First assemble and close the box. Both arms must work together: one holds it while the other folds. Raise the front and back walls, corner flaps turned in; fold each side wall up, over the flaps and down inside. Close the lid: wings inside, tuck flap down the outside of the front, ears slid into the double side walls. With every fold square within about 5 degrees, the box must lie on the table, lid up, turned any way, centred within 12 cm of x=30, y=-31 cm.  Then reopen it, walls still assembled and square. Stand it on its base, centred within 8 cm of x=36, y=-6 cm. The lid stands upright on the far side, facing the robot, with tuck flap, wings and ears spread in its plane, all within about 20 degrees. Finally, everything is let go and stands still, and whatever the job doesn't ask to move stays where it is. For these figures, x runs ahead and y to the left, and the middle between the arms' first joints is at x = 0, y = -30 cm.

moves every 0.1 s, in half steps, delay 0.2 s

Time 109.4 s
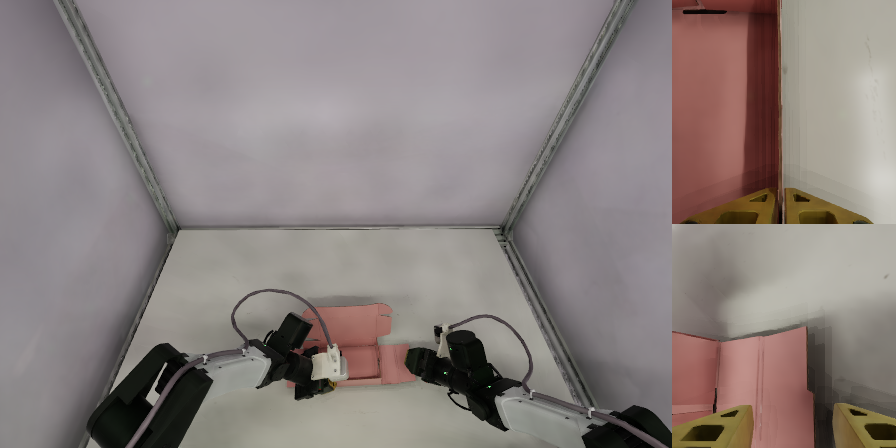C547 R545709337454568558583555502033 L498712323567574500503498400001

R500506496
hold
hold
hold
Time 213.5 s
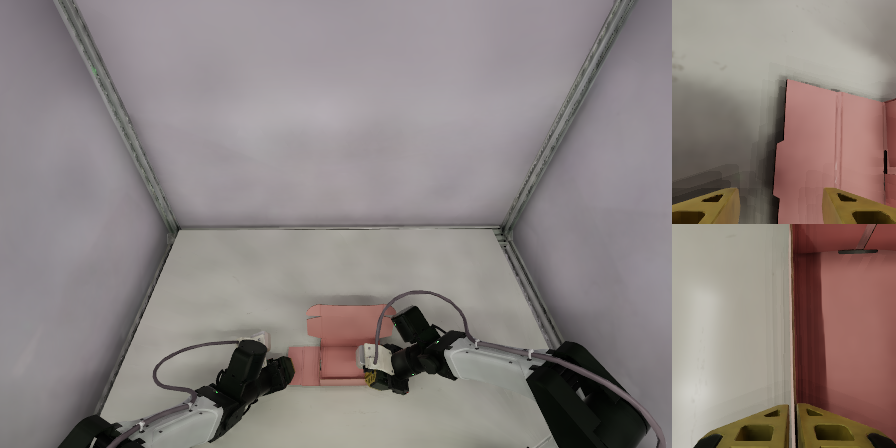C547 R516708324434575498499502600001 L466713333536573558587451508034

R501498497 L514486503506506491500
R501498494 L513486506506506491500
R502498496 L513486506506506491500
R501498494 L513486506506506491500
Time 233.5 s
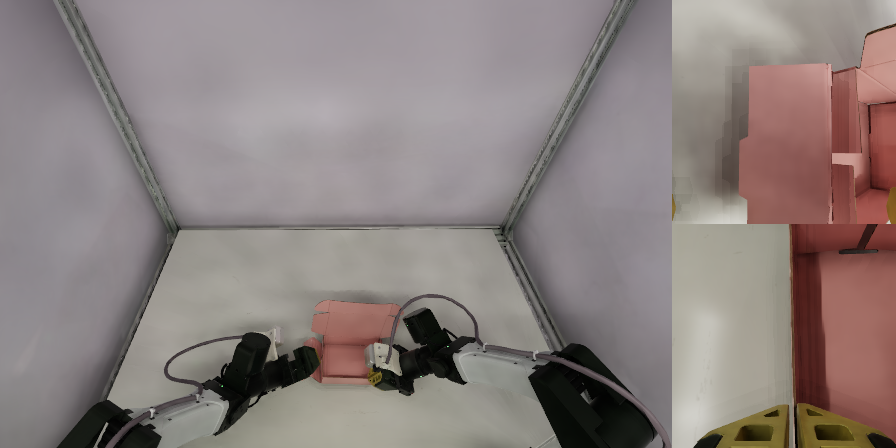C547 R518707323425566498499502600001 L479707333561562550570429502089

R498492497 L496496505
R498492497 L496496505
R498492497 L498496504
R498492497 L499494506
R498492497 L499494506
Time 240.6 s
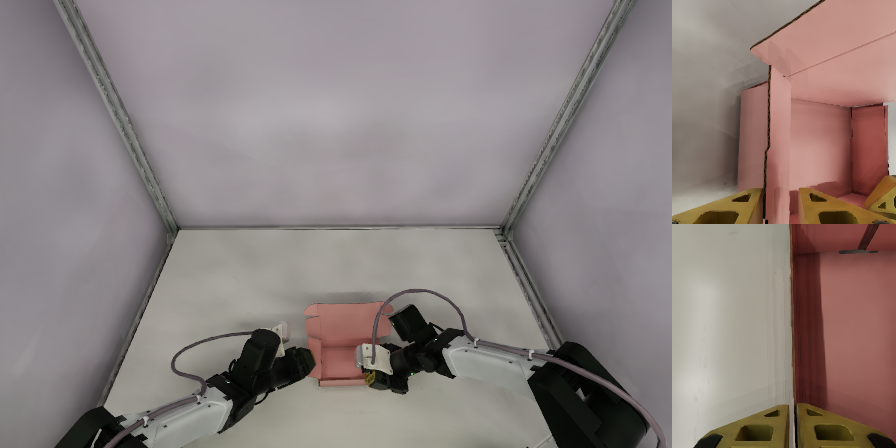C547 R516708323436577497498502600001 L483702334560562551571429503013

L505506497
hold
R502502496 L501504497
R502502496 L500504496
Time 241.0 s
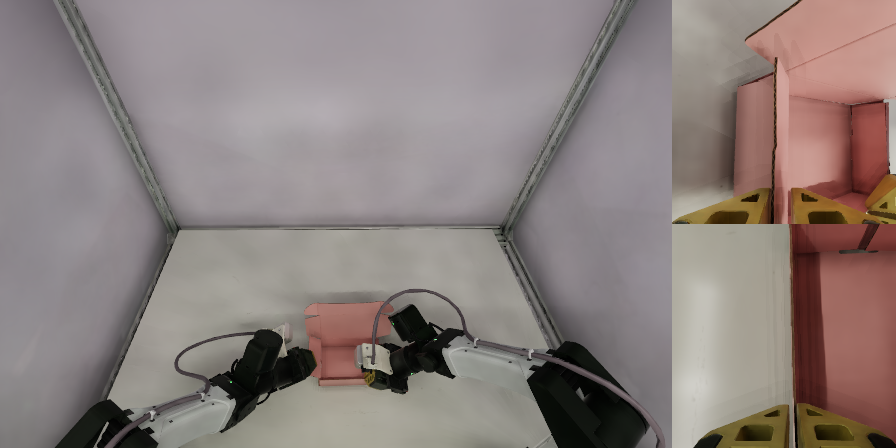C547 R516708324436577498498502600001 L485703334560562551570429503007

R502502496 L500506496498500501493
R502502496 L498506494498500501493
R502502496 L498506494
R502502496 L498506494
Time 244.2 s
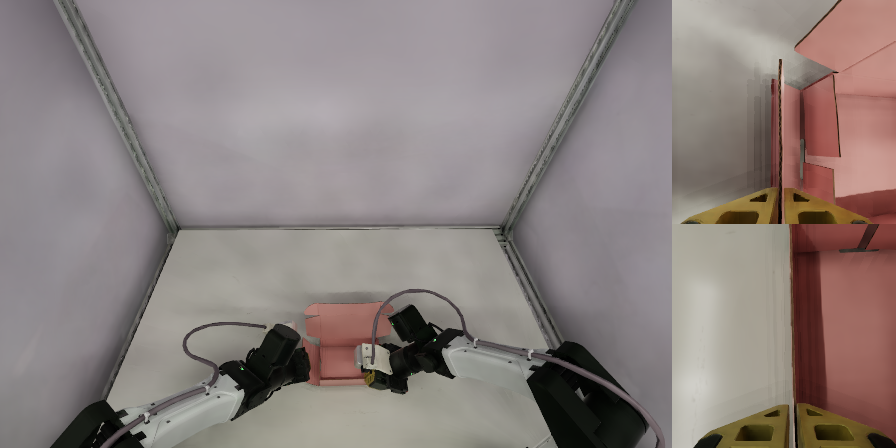C547 R516708324436577498499502600001 L479706334535579550591459502001

L470524493497500533500
L470522493497498533500
L471522495496500534500
L472522494497498535500
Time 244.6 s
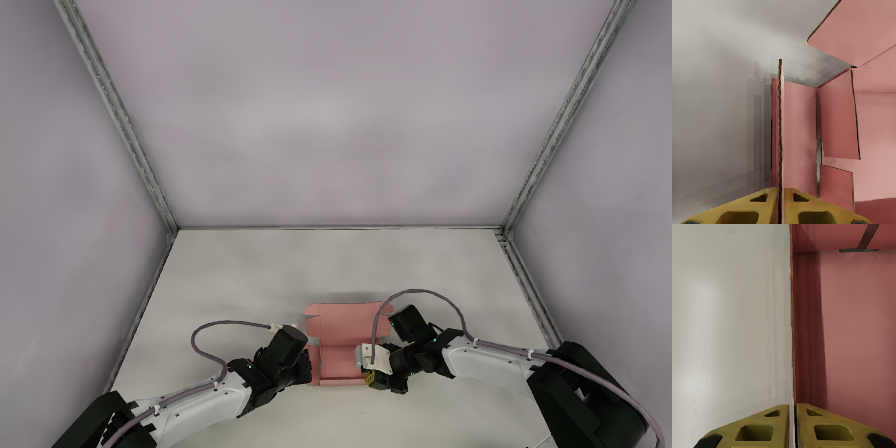C547 R516708324436577498499502600001 L478708334527582550594467502001

L472522494497498535500
L474520493497498533500
L475520495497498533500
L475520495497498533500
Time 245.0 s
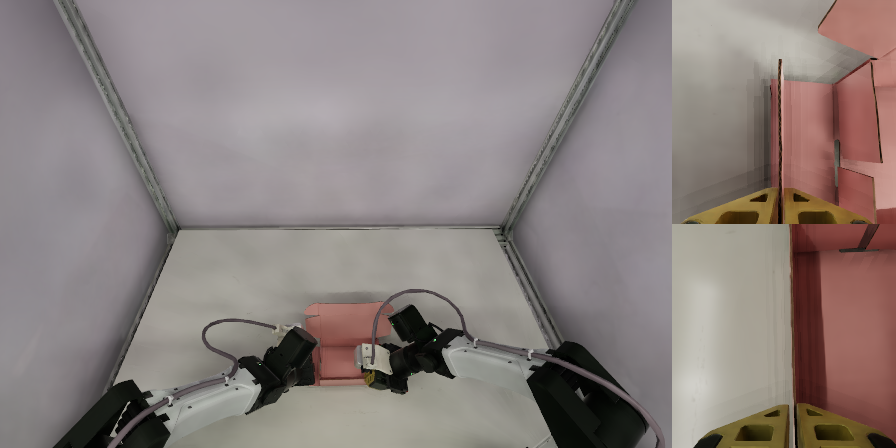C547 R516708324436577498499502600001 L478710334519585550597478502001

L475520495497498533500
L474516493497498533500
L473516491497498533500
L476520492497498528500
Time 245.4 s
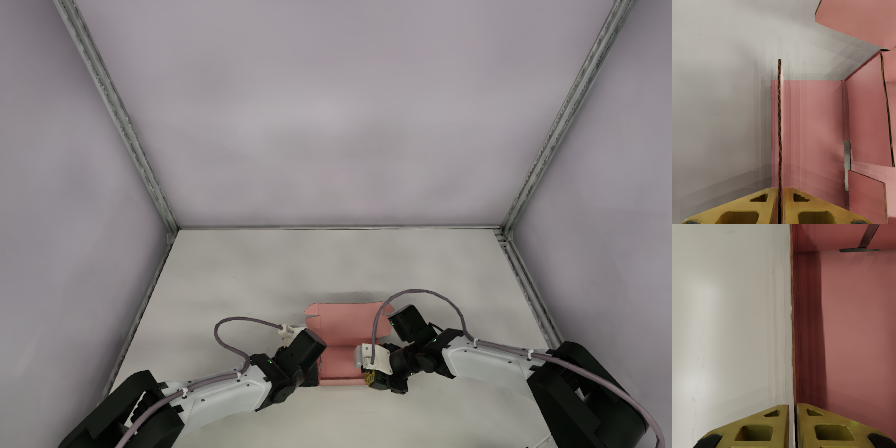C547 R516708324436577498499502600001 L478711334511586550599487501001

L478522492495498522500
L477524493495498518500
L476526492495498515500
L476526492495498515500
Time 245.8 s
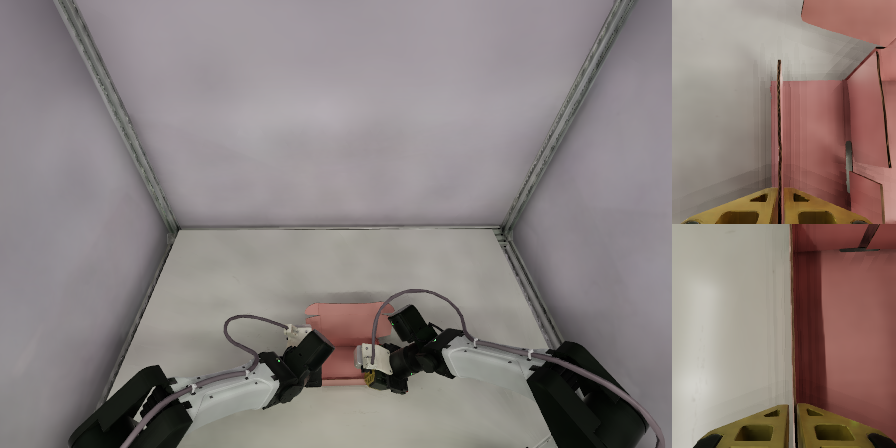C547 R516708324436577498499502600001 L478711334506586551600493501001

L476526492495498515500
L476526492495498515500
L476526492495498515500
L476526492495498515500
L476526492494498513500
L476526492494498513500
L476526492494498513500
L485514495494498509500
L494500499494496502500
R502502499 L489498498494496499500
R504502500499500498500 L483496496494496494500
R506504498 L478496495492496488500
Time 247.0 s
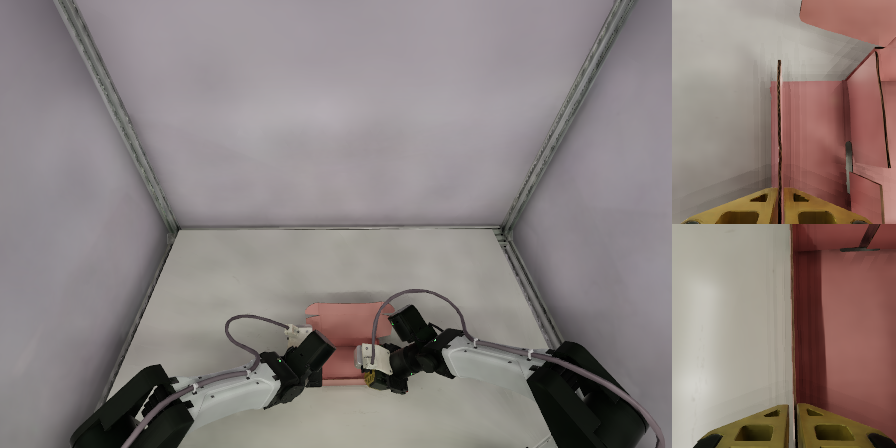C547 R516708324436577498499502600001 L479711334505586551600494501001

R506504498498502497500 L471496492495494484500
R506504498 L467500490495494482500
R505506497 L465504489495494482500
R508506497 L463510490497494481500
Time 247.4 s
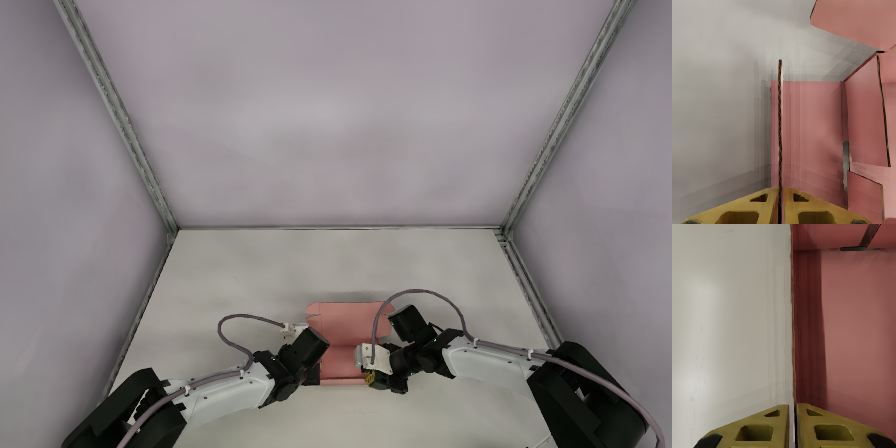C547 R516708324436577498499502600001 L478711334511586550599486502001

R508506497 L463512490496494479500
R508506497 L466512491495494474500
R507506496 L471510492496494472500
R507506496 L475510495497494469500
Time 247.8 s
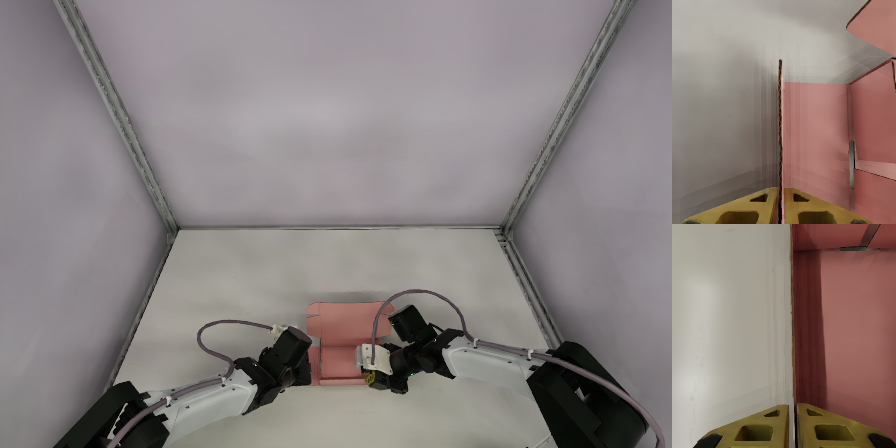C547 R516708324436577498498501600001 L475711334521584550597474502001

R507506496 L478510495496494467500
R507506496 L480510494497494469500
R507506496 L480510494498494471500
R507506496 L482510495498494475500
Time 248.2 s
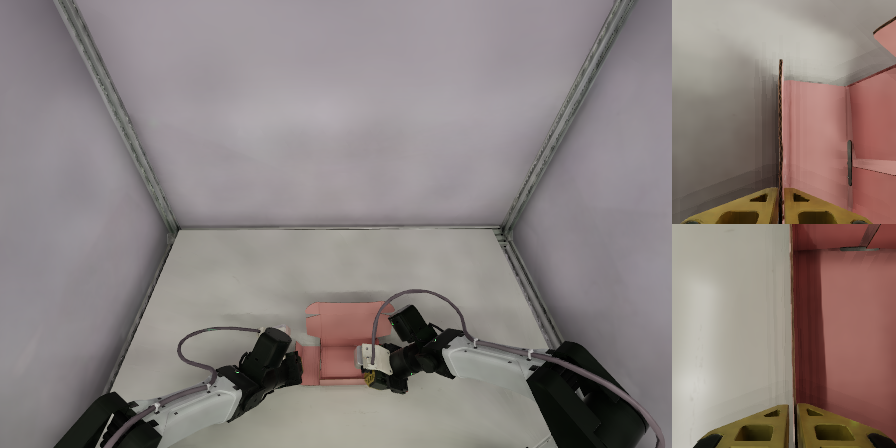C547 R516708324436577498498501600001 L474712334536579550591458502001

R507508496 L482508495498494478500
R507506496 L482508495496494486500
R507506496 L485506495496494493500
R507506496 L485508495496494498500
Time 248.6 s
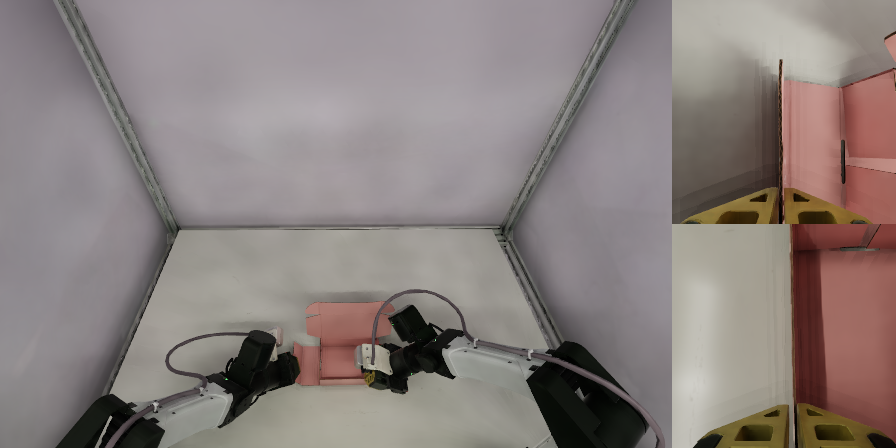C547 R516708324436577498498501600001 L473712334546573550584446502001

R507506496 L483508496497492499500
R507506496 L483510496496492500500
R507506496 L483508496496492500500
R507506496 L483508496496492500500
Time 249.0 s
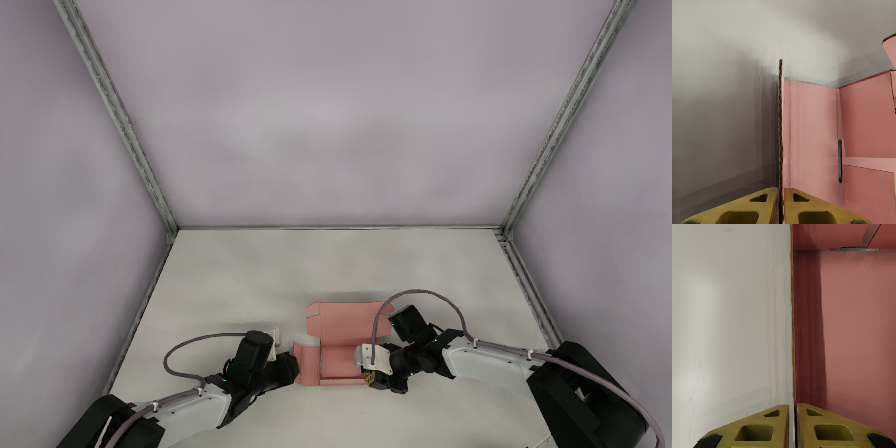C547 R516708324436577498498501600001 L473712334548572550583444502001

R507506496 L483508496496492500500
R506506494 L483508496496492500500
R506506494 L483508496496492500500
R506506494 L483508496496492500500
R506504494 L483508496496492500500
R506504494 L485508495496492500500
R506506494 L487510494497494502500
R506506494 L487510494495494503500
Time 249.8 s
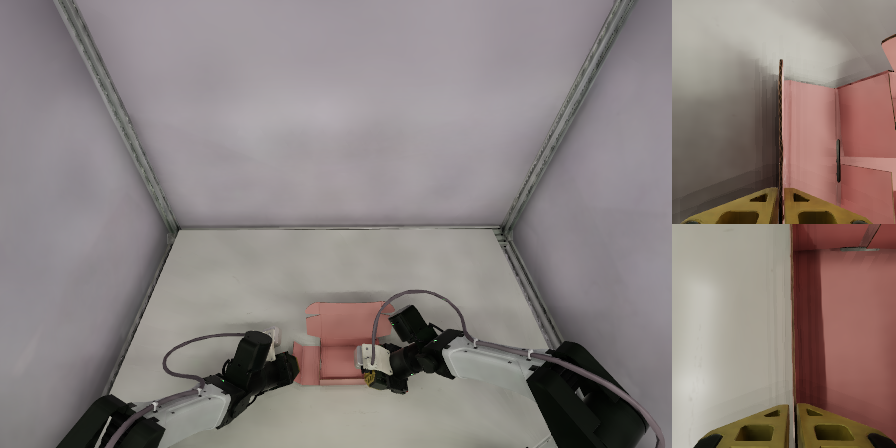C547 R516708324436577498499501600001 L473712334549571550582443502001

R506504494 L487508494495494503500
R506504494 L487508494495494503500
R506504494 L487508494495494503500
R506504494 L487508494495494503500
R506504494 L487508494495494503500
R506504494 L485508495495494503500
R506504494 L487510494495494503500
R506504494 L487510494496494505500
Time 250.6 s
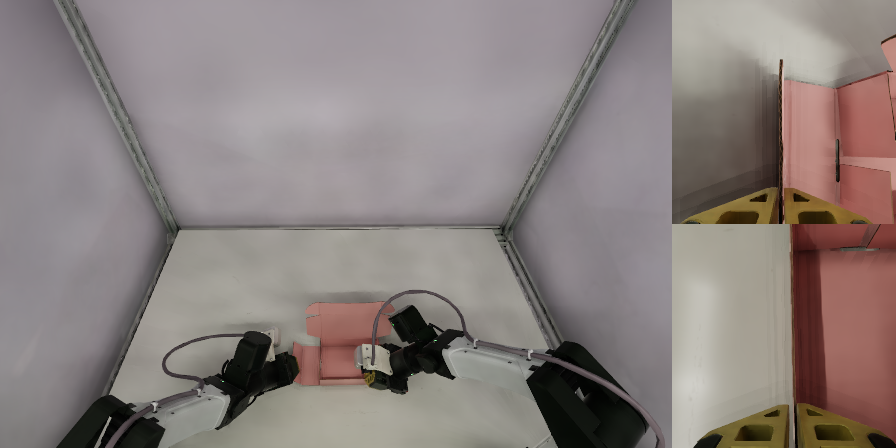C547 R516708324436577498498501600001 L473712334549571551582442502001

R506504494 L487512494496494505500
R506504494 L487512494496494505500
R506504494 L488512496496494505500
R506504494 L488512496496494505500
R506504494 L482510497495494515500
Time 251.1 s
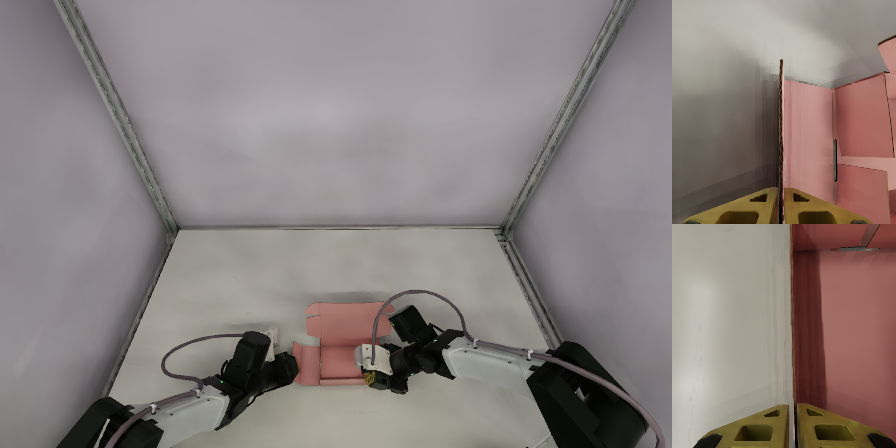C547 R516708324436577498498501600001 L473711334549571551581442502001

R506504494 L478510500495492525500
R506502494 L480510499494492532500
R506502494 L480510499494494539500
R506502494 L480510499494494542500
R506500494 L477508498494494542500
R506500494 L477508498494494542500
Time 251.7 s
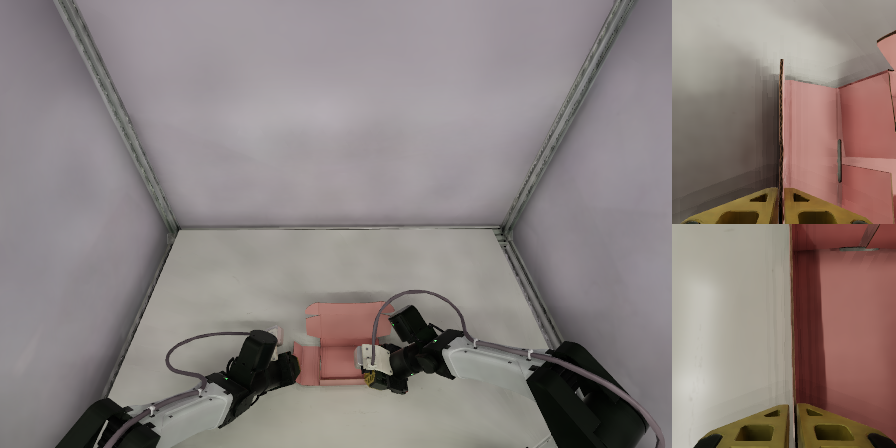C547 R516708324436577498498501600001 L473711334543575550586449503001

R506502494 L476510496495494541500
R506502494495502496500 L476512496494494542500
R506500494 L476514496495494544500
R504500495 L475516497494494546500
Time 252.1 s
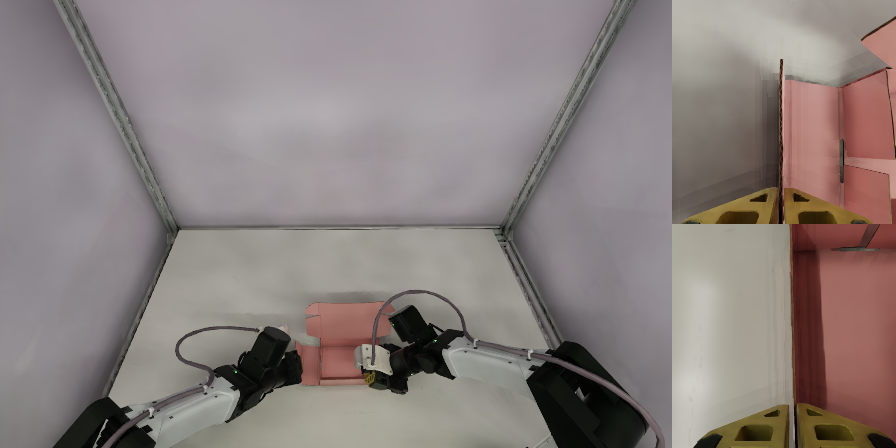C547 R516708324436577498498501600001 L474710334533580550591460503001

R506500494 L473514496495496544500
R506500494 L473512496495496544500
R504500495 L473510496495496544500
R506500494 L473510496496496545500
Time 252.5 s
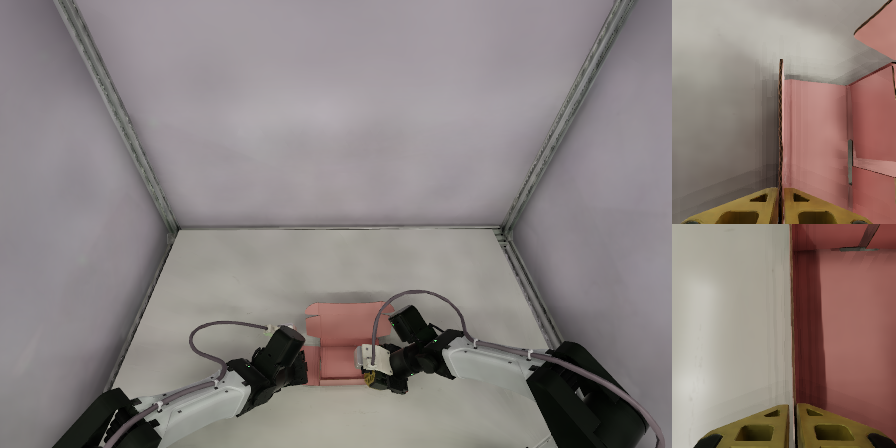C547 R516708324436577498498501600001 L475710334523584550596472503001

R506500494 L473510496494496546500
R506500494 L473508496496496545500
R504500495 L475506497496496545500
R506500494 L475504497498496544500
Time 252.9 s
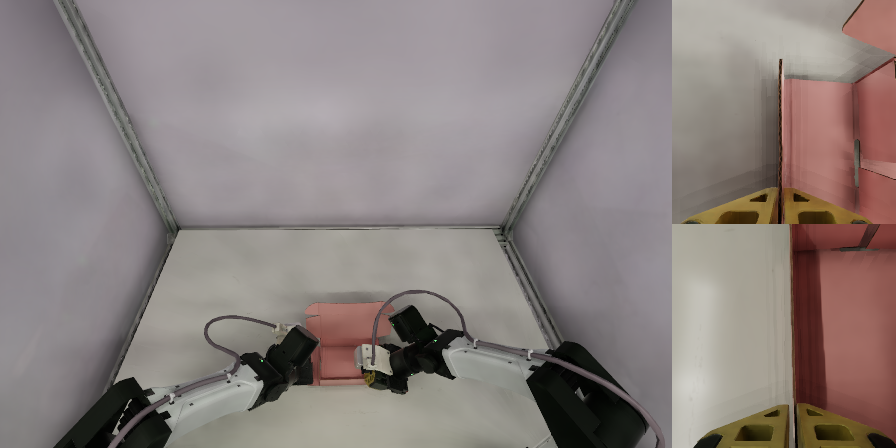C547 R516708324436577498498501600001 L475710334512586549599485503001

R506500494 L476504496498496544500
R506500494 L476504496498498544500
R506500494 L476502496498498544500
R506500494 L476502496498498544500
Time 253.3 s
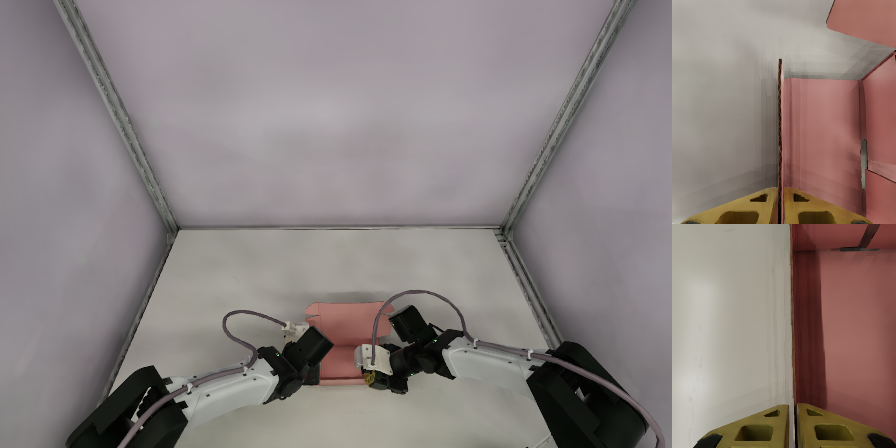C547 R516708324436577498498501600001 L476710334500587548600498503001

R506500494495502496500 L476500496498498544500
R506500494 L477500498498498544500
R506500494 L477498498498498544500
R504500495 L476498496499498536500
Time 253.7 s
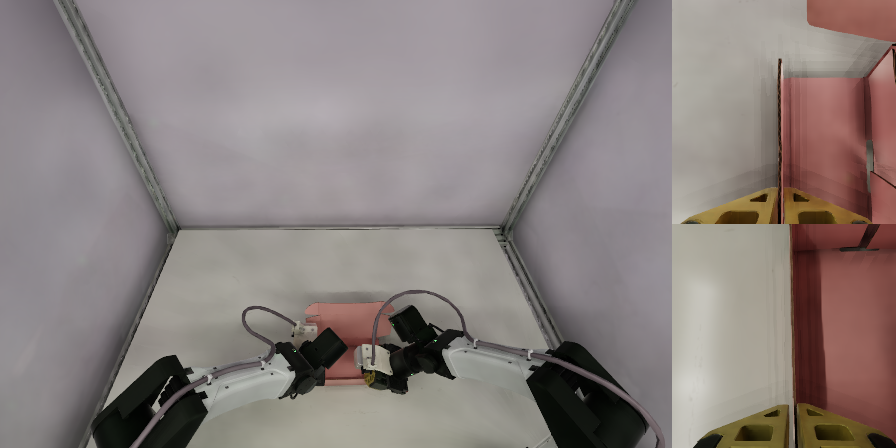C547 R516708324436577498498501600001 L477710334489587548599512502001

R506500494 L475498497499498529500
R506500494 L475498497501500523500
R506500494 L475498497501500523500
R504500495 L473498498501500523500
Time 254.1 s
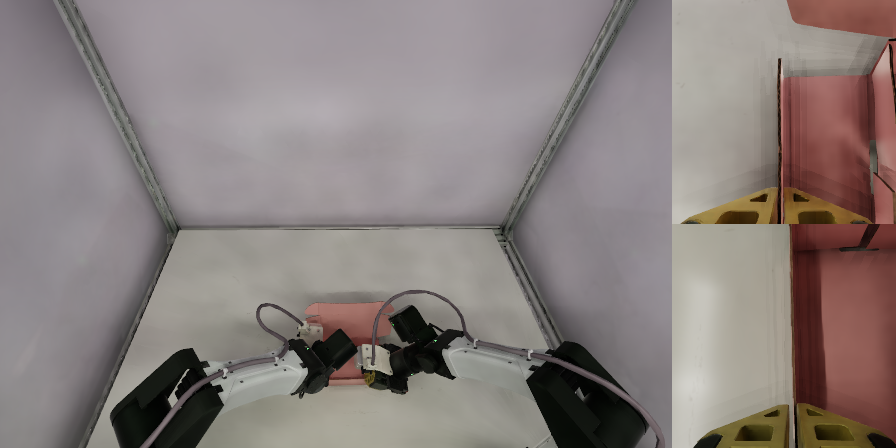C547 R516708324436577498498501600001 L477710334482586547598519503001

R506500494 L473498498501500523500
R504500495 L475498497501500523500
R504500495 L473498498501500523500
R504500495 L473498498501500523500
R504500495 L475498497501500523500
R504500495 L475498497501500523500
R504500495 L473498498501500523500
R504500495 L473498498501500523500
R504500495 L473498498501500523500
R504500495 L473498498501500523500
R505500497 L473498498501500523500
R505500497 L473498498500500522500
R503500498 L473498498500498519500
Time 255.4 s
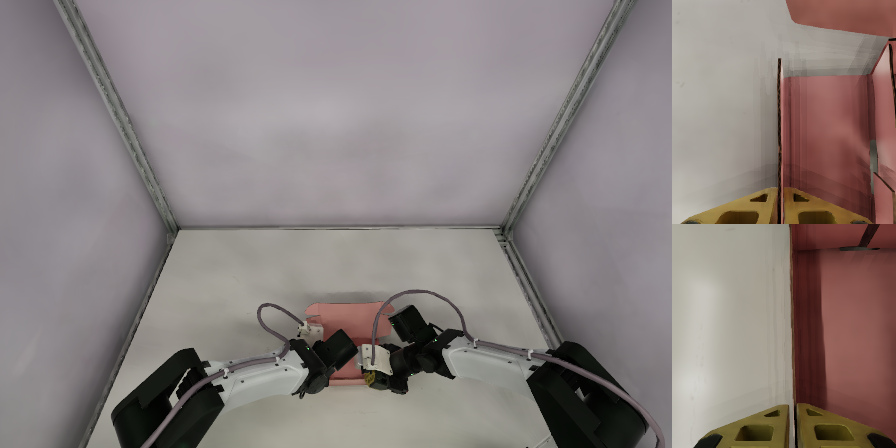C547 R516708324436577498498501600001 L477710334481586547598520502001

R503502498 L473496498502498518500
R503502498 L473496498501498516500
R503502498 L473496498501498516500
R503502498 L471498499501498516500
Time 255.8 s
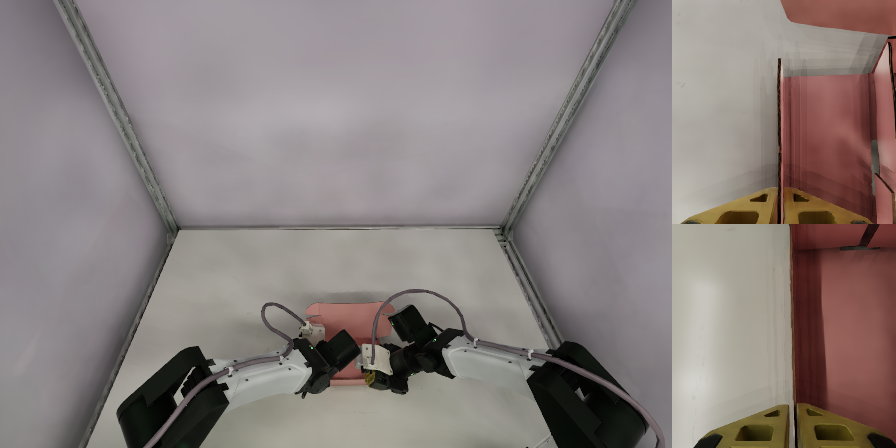C547 R516708324437577498499502600001 L478710334480586547598522502001

L471498499503498515500
R503502498 L473498498503498515500
R502500499500500500500 L478498500501498513500
L481496500501498509500
R498498501501498502500 L487496501500500507500
L491496501500500504500
R497498502500498504500 L496494500501500502500
R495496503 L501494502500500500500
R495496503 L499494503
R495496503 L499494503
R495498503 L499494503
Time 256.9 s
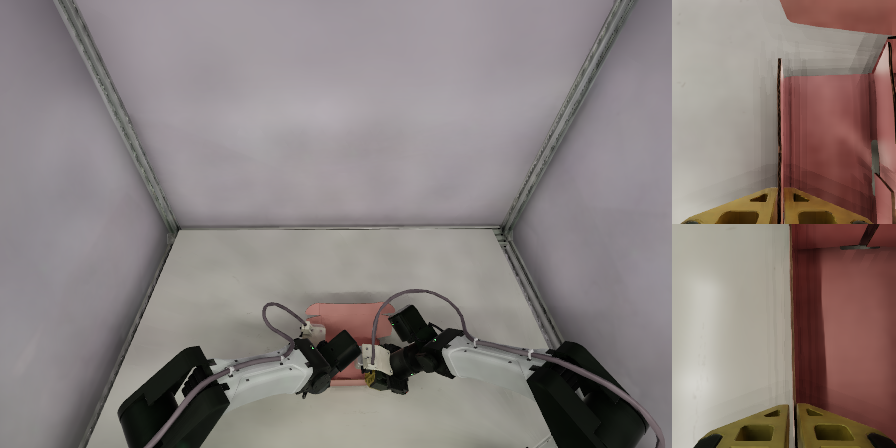C547 R517708323437577497499502600001 L478710334479586547597523502001

R495498503 L499494503
R495498503 L499494503
R496498505 L499496503
R496498505 L499496503
R496498505
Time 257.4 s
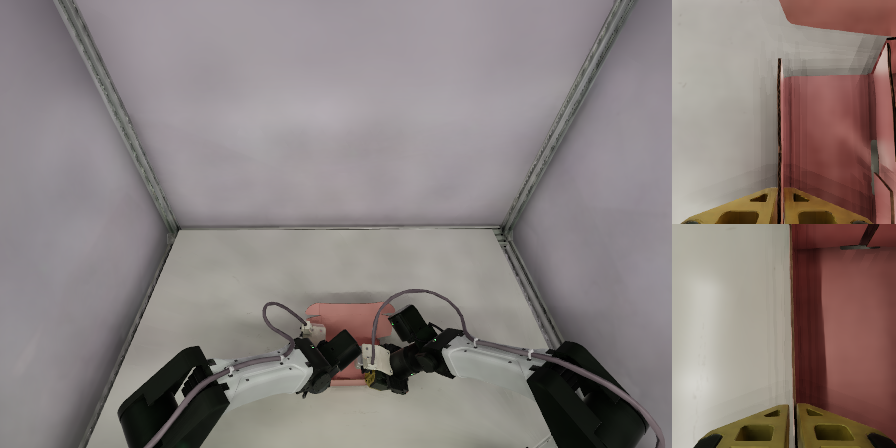C547 R516708323437577497499502600001 L478710334479586547597523502001

R496498505
R496498505
R496498505
R496498505
R495498503
R495498503
R497498502
R495498503
R497498502
R497498502
R495498503
R495498503
R497498502
R495496503 L502502496499500498500
R495496503 L506504491496502498500
R495494503 L509506487492502495500
R492494503 L511510484491504494500
R492494503 L511510484491504494500
R492494503 L511510484492504495500
R492494503 L511510484492504495500
R493494504 L511510484492504495500
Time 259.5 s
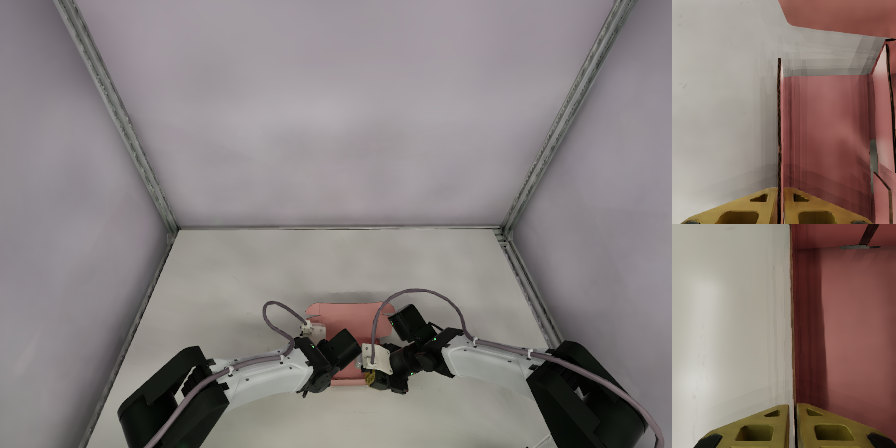C547 R517708324437578497499503600001 L478710334479586547597523502001

R494494502 L511510484492504495500
R492494503 L511510484492504495500
R494494502 L509508485492504495500
R495494503 L509508485492504495500
R493494504 L509508485492502495500
R494494502 L509508485492502495500
R493494504 L509508485492502495500
R493494504 L510508486492502495500
R493494504 L510508486492504495500
R493494504503498505500 L509508487492502495500
R493494504505498504500 L509508487493504497500
R493494504505498504500 L509506487493504497500
R493494504505498504500 L509508487495502496500
R493494504505498504500 L509508487493502497500
R493494504505498504500 L507508488493502497500
R493494504505498504500 L507506488495502496500
R493494504505498504500 L509506487495502496500
R493494504 L509506487495504496500
R493494504 L507506488493502497500
R493496504 L507506488495502496500
R495496503 L507506488495502496500
R495496503 L507506488495504496515
R497496502 L505506490495504496515
R495496503 L508494490495504496511
R495496503 L510478494
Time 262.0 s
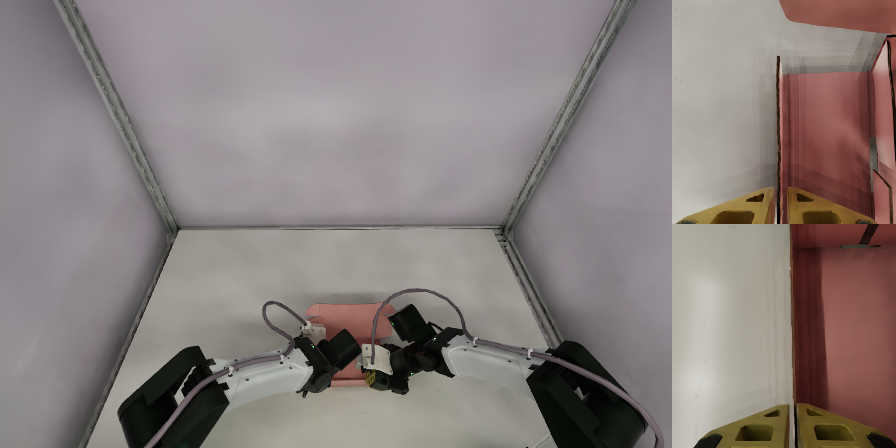C547 R517708323437578497499503600001 L478710333480587545598522502009

R495496503 L512464497
R495496503 L518450503
R495496503 L514440507511500491516
R495496503 L504440507518498491516
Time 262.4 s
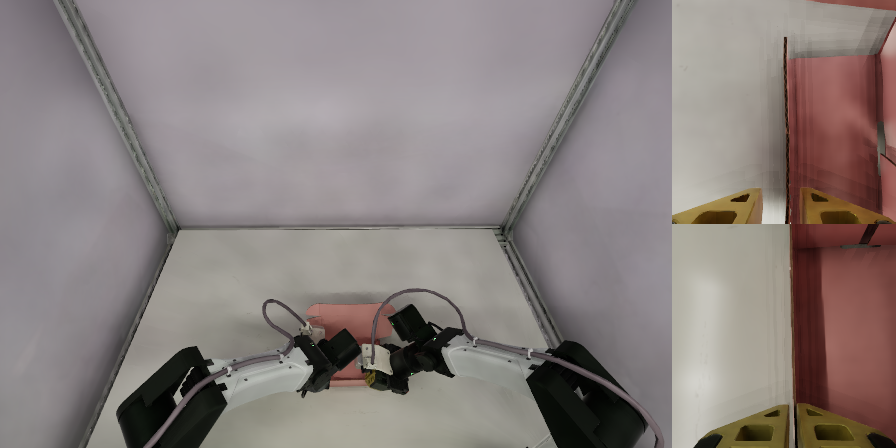C547 R517708323437578497499503600001 L477709332479588542597523501014

R497496502 L496450505516498480524
R495496503 L490460506513498472516
R497496502 L491478504510500463525
R497496502 L497490507507502455517
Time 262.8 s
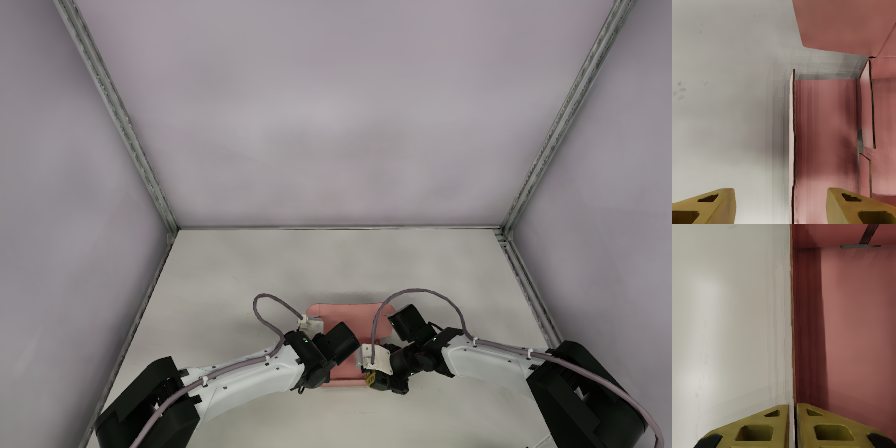C547 R517708323437578497499503600001 L477701332484587546599517503041

R498494504502498506500 L515498509508506450523
R499494503502498511500 L528500513509510447515
R499492503501498516500 L539500516511512443518
R501490502500498519500 L545498519513512442511
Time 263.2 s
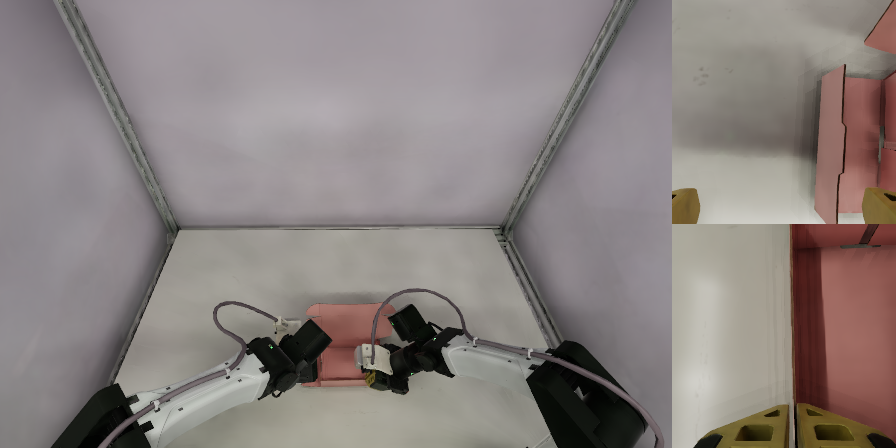C547 R517708323437578496498503600001 L471700330496589546600500509072

R501490502503498519500 L551496520513512439509
R501490502503498519500 L556492521515512438500
R500492500504498514500 L557490523518512439500
R498494501504498509500 L560486523519512438500
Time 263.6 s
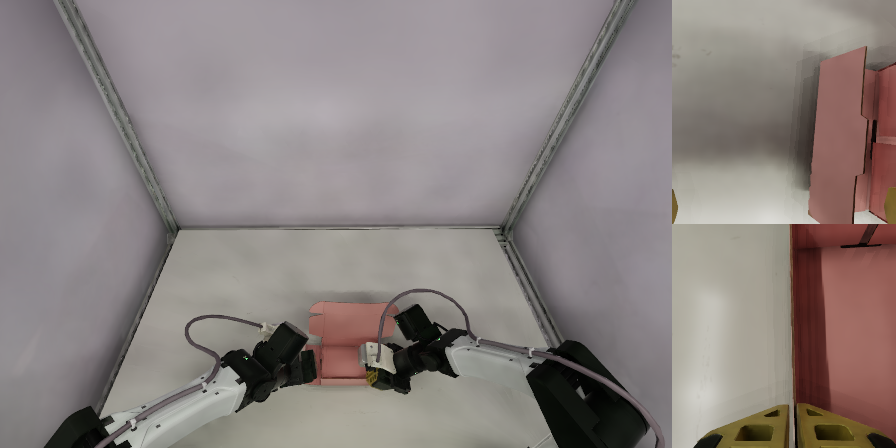C547 R517708324432573496499505600001 L471704330515588545597478511088

R497494499504498507500 L561480525519510438500
R499494498503498505500 L558476527521508439500
R499494498503498505500 L555470527522508441500
R500496500 L552470526523508443500
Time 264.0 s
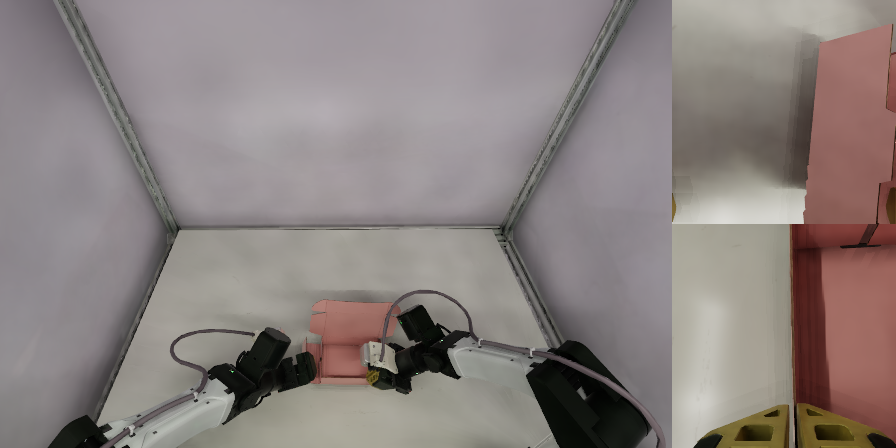C547 R517707324429571496498504600001 L472708329531584545591461511089

R500496500 L549468525523508450500
R499496498 L549466525521510455500
R500496500 L546468523520510464500
R500494500 L539470520519508471500
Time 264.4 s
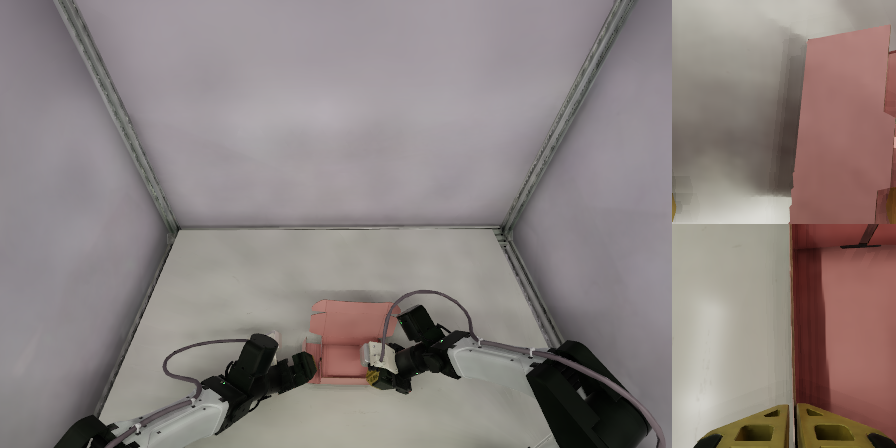C547 R517707324429570496498504600001 L475710330548574547580441512089

R500496500 L532470517518508476500
R500496500 L529474515515508483500
R500496500 L525476513515508486500
R500496500 L522476512514508489500
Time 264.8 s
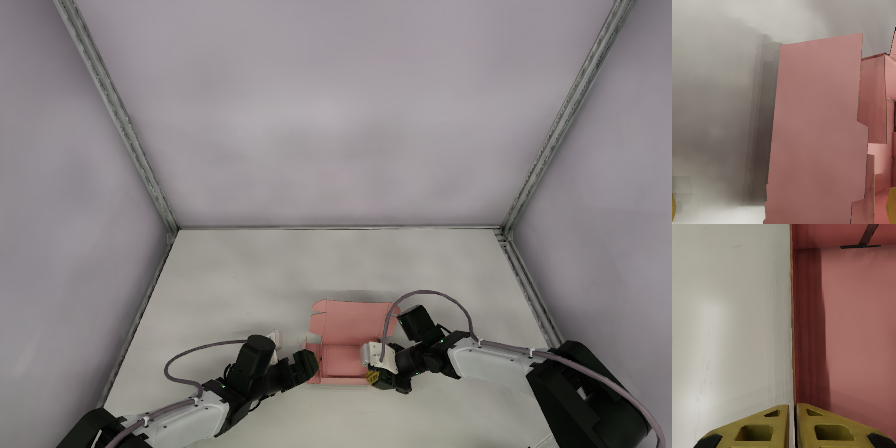C547 R517707324429570496498504600001 L478709331554568549574434510089

R500496500 L522476512514508489500
R500496500 L522478512514508489500
R502496499 L522478512514506489500
R500496500 L520478513514506489500
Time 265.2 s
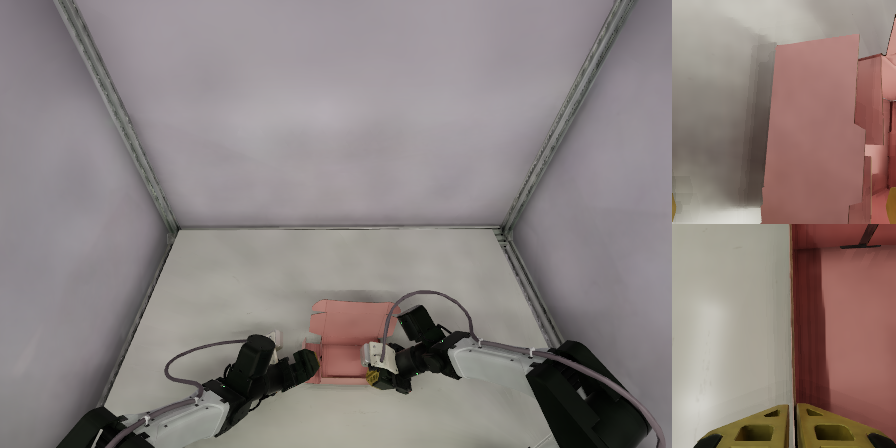C547 R517707324429570496498504600001 L478709331555568549574433510089

L520478513514506489500
L519478511514508489500
L519478511514508489500
L519480511514508489500
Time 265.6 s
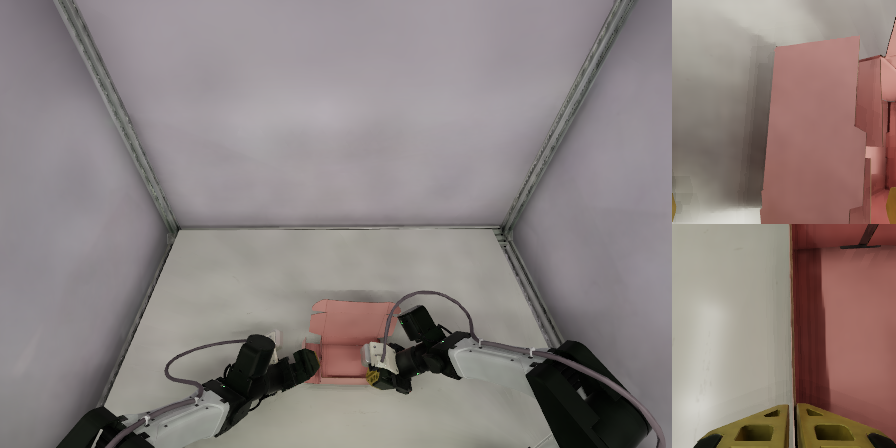C547 R517707324428569496497504600001 L478708331555568549573433510089

L521480510515508490500
L521480510513508491500
L520480509513508491500
L520480509513508491500
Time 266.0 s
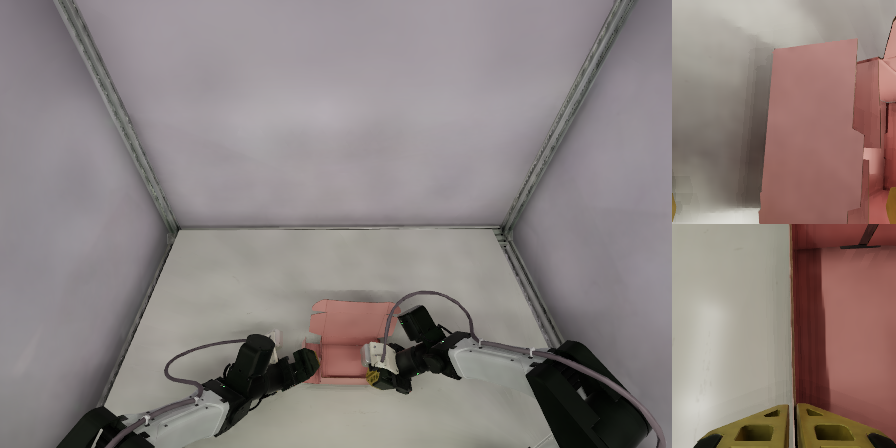C547 R517707324428569496497503600001 L478708331555567549573432510089

L520480509513508491500
L520480509513508491500
L518480510513508491500
L518482510513506491500
L515484509512506492500
L513486509510504494500
L511486510510504494500
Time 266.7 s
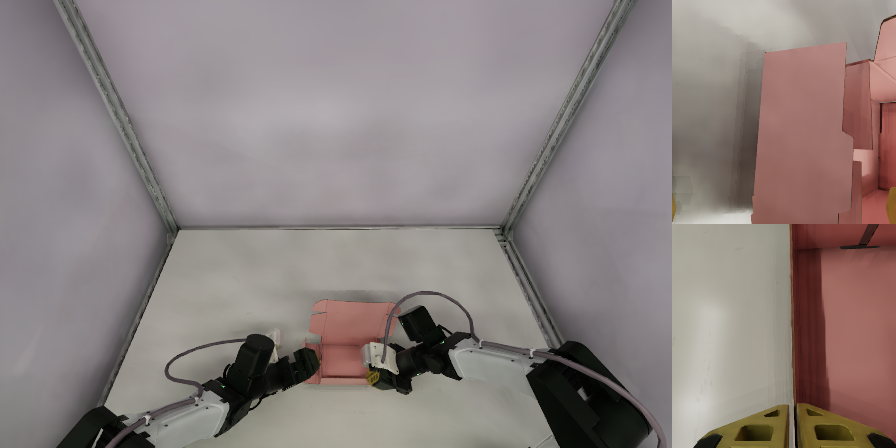C547 R517707324428569496497503600001 L479708332557566550572431509089

L511486510510504494500
L513486509511504495500
L512486507511504495500
L510486508509504496500
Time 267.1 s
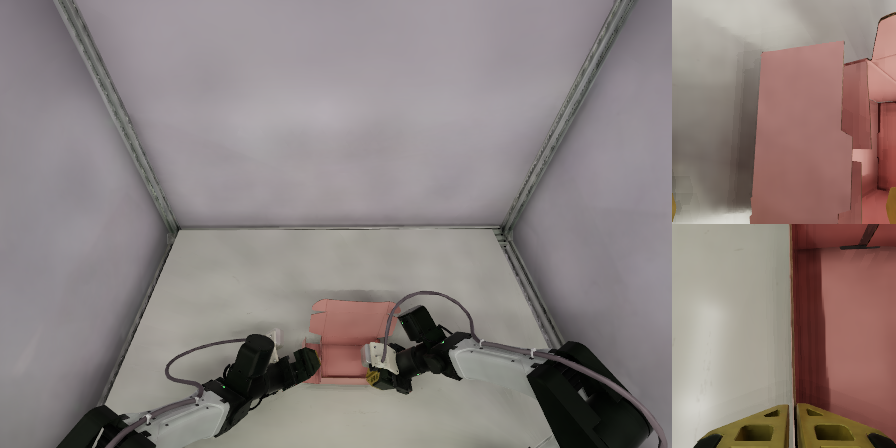C547 R517707324428569496497503600001 L479708332557565550572431508089

L510486508509504496500
L511486510509504496500
L511486510509504496500
L511486510509504496500
L511486510509504496500
L511486510509504496500
L510486508509504496500
L509488506508504495500
L508490505505502497500
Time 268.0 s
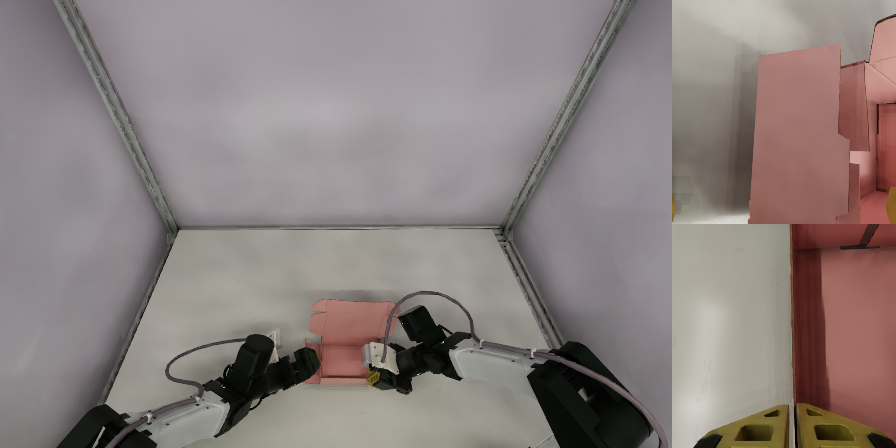C547 R517707323428569496497503600001 L479707332558564550572431507089

L506494501
hold
hold
hold
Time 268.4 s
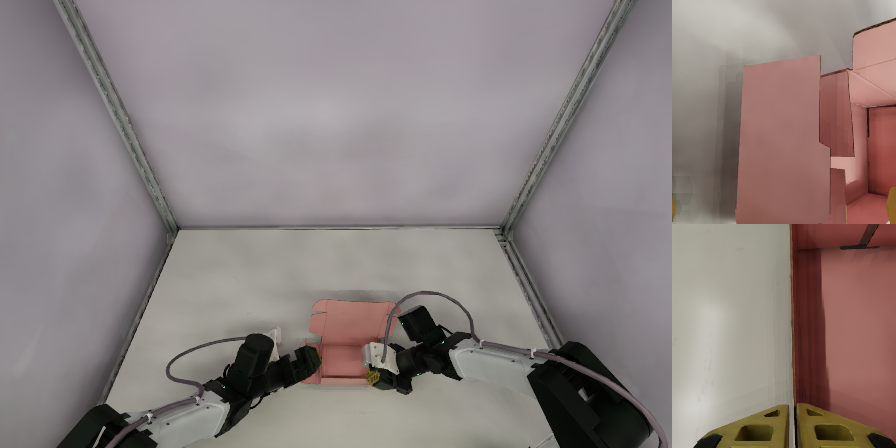C547 R517707323428569496497503600001 L480706333559563551571429505089

L514496503502504499500
L524494508
L534494509
L540484515
R500500500501500497500 L532478520507498496500
R500502500500502493500 L520482520505494497500
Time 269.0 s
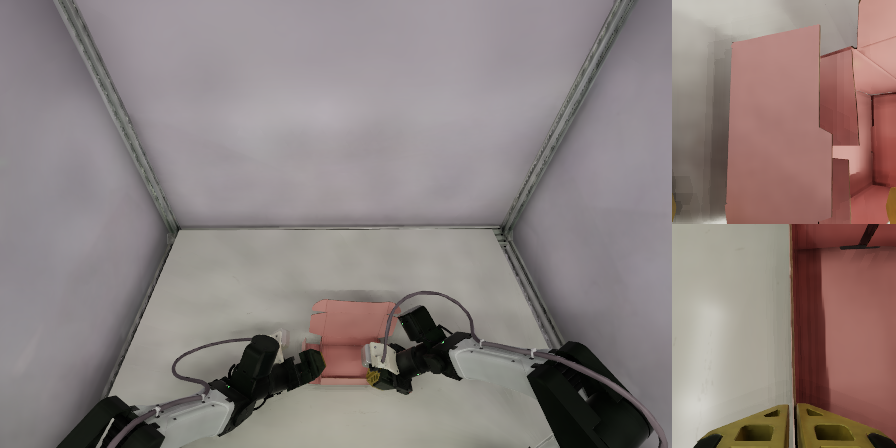C547 R517707323428569496497503600001 L483708331560564548571430504089

R497504499501502490500 L508484523506492498500
R497504502503502486500 L507484522504492500500
R496504505503502486500 L504482521506492498500
R495506503502502485500 L504484521503492498500
